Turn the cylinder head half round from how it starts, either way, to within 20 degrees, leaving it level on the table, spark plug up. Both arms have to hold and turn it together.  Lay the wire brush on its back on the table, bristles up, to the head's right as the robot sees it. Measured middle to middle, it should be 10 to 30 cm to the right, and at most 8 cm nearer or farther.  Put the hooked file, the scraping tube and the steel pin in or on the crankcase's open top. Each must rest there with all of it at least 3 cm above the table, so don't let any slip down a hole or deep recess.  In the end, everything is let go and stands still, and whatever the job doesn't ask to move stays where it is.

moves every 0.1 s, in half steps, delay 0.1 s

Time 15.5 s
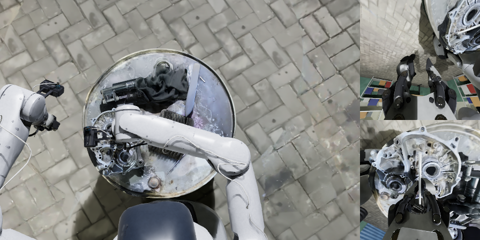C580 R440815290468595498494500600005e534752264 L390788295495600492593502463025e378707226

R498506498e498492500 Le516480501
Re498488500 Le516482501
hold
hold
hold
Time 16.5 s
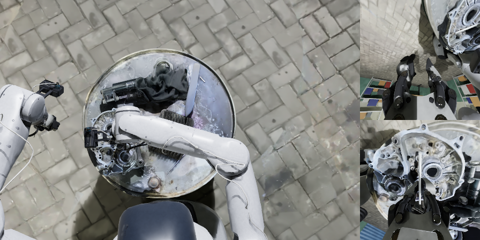C580 R440816290468595498494500600005e533752264 L390788295495600492593501463025e380705226

R500500500500500500514
R500500500500500500513
R500500500500500500509
Le520482501
R500468500 Le524478501
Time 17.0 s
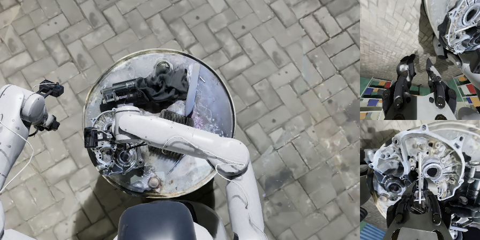C580 R440816290468595498494500600017e533750264 L391788295497600492593500462025e380705226

R500436500e500454500 L496498498
R510410510498516498500e502438498
R525406521496532492500
R531432527495544488500 Le524480503
R535462530493550488500 Le528478503
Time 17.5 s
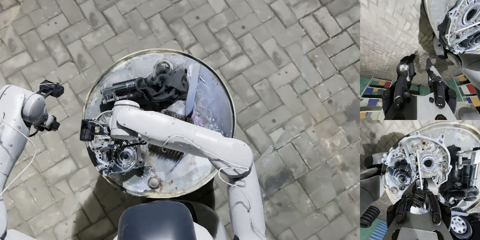C580 R444798293473596500516504599017e533741263 L391788295496600492593501462025e383702226

R535484524493552488500 L496498500
R537488526493552486500e492462492
R539492526491552486500e488458489 L539506488504504496500
R541490532495552484500 L577512476508508494500
R541492530493552486500 L606514463510512492500
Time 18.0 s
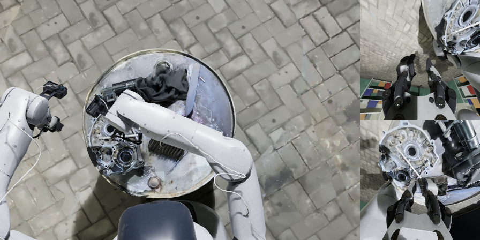C580 R454795299486599502562507579017e531733262 L398790293497600496592501461025e385699225

R539492528493552488500 L614514459512514493500
R547494532495554488500e494476492 L618516457510514492500
R552494534496554490500e498474492 L618516457510514492500
R572496553506554490500 L618518455510516492500e506496500
R583500560510554494500 L618518455510514492500e506502508
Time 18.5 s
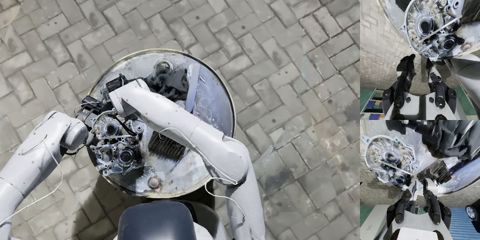C580 R468794309497600504594501534017e536729261 L431794283504599509586501450025e388694222

R603506569520544501500 L620520455508514490500
R615512577530534505500 L618522451508516492500
R621514576532532505500e614498499 L616524453508514492500
R619516572530532505500e600508495 L616526451508514492500e534510542
R619520572528534501500 L614526451508514494500e538518548
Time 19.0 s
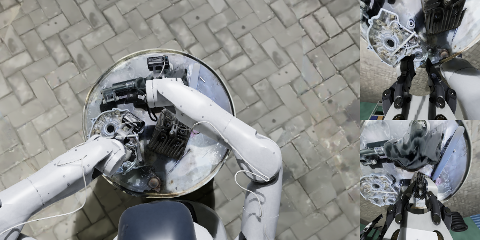C580 R496796330500595532600500501017e554728261 L461797273513597520580501440025e396695228

R615528571528536499500 L618526449506516492500
R582550556536528498500 L612546453506514494500
R564562549547520490500 L602564457506512496500
R539572530543512490500 L572588461500508498500e563560571
R529576519539508490500 L547602472e551576570
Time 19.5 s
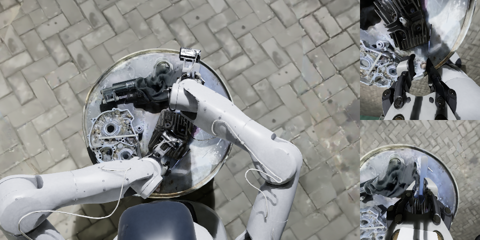C580 R510806343509580559599501483017e562729260 L485808266520594526574503433025e408702240

R518566507526506493500 L531598479
R508554496514502497500 L521586481
R502524500508500498500e490502504 L511568488
R500514494e482478499 L507554488
R500494502 L500532494
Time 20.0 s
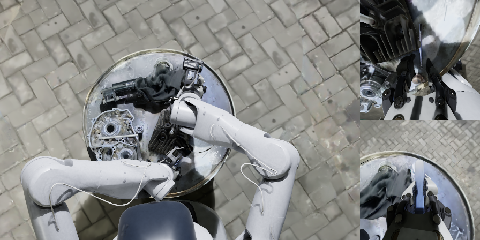C580 R513816344513571570598501480017e562734261 L492825263521595524574501433025e416714251

R498496500 L496518494
L494510498
R498502498 L494510498
L494510498
L494510498
L498506498
